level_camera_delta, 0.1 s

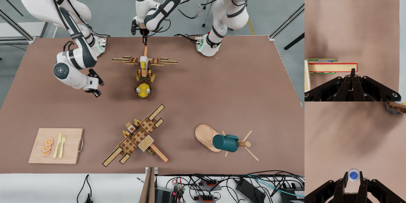R -402 798 363, 0 99 16, 66 12 -74, 35. L -71 833 834, 0 100 0, 6 0 100, 0. Camera 939, -2 94 34, 100 2 0

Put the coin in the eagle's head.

R542484502500487497465 L500500500500500500501
